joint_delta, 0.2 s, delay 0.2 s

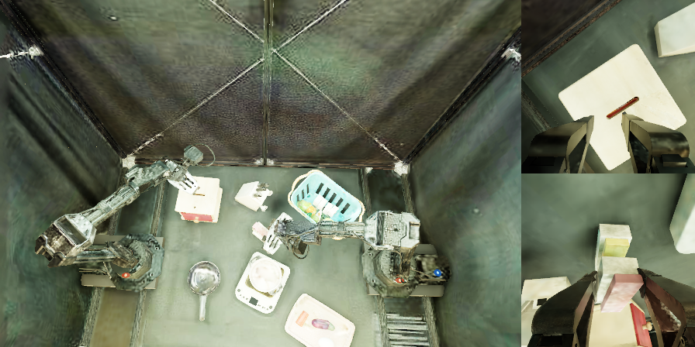R joints -12 16 19 -7 32 -158, 107 -16 66, 13 34 -93, -88 46 4, 38. L joints 53 -16 31 0 58 -1, 256 273 183, 22 -16 -96, -61 -80 0, 29. Camera -210 6 1259, 43 1 -90, 3 -100 0

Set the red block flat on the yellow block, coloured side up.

R504515504495488510462 L500500500500500500501
